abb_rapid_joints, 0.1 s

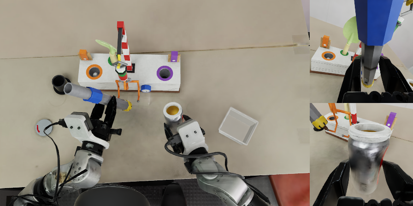R joints -2 -61 6 -51 73 36 -26, 268 -105 134, 81 40 -43, 44 -90 -1, 48. L joints -25 37 -27 -54 -72 18 65, 300 60 215, 97 -22 -10, -15 -88 45, 26. Camera 79 -54 924, 29 0 -96, 1 -100 0
T_ROB_R: MoveAbsJ [-1.8,-61.3,5.9,-51.0,72.5,35.8,-25.7], vmax, fine, tool0;
T_ROB_R: g_MoveTo 48.3;
T_ROB_L: MoveAbsJ [-24.7,37.1,-27.0,-53.6,-72.4,17.7,65.3], vmax, fine, tool0;
T_ROB_L: g_MoveTo 25.6;

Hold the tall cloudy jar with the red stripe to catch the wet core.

T_ROB_R: MoveAbsJ [-5.2,-67.6,2.3,-47.6,82.2,38.7,-14.4], vmax, fine, tool0;
T_ROB_R: g_MoveTo 5.4;
T_ROB_L: MoveAbsJ [-23.3,43.5,-26.3,-52.4,-64.9,19.1,56.5], vmax, fine, tool0;
T_ROB_L: g_MoveTo 0.0;
